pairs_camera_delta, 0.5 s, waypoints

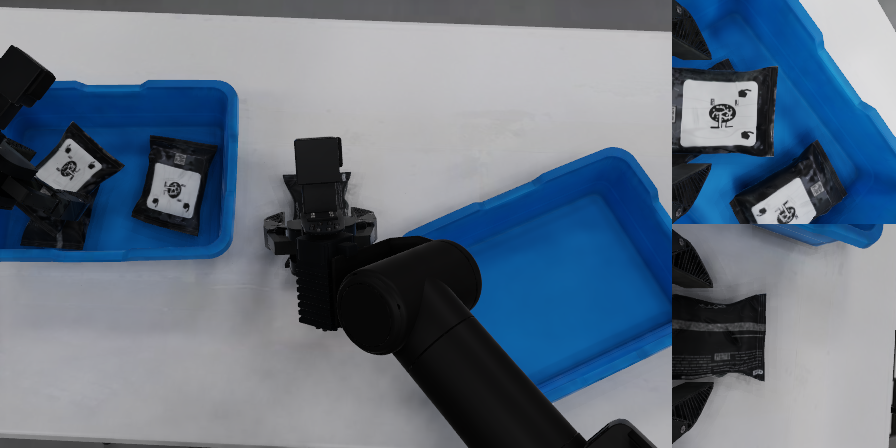R -22 -7 971, -5 -23 97, 100 -7 4, 83. L -340 -52 947, 21 6 98, 79 59 -20, 91. Camera 908, 0 -39 -92

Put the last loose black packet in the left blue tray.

R: position x=+6 y=-6 z=-76 rotation rx=+0.0 ry=+0.3 rz=-0.2 grip=+1 | L: position x=+36 y=-12 z=-62 rotation rx=+0.7 ry=-1.7 rz=-5.0 grip=+1
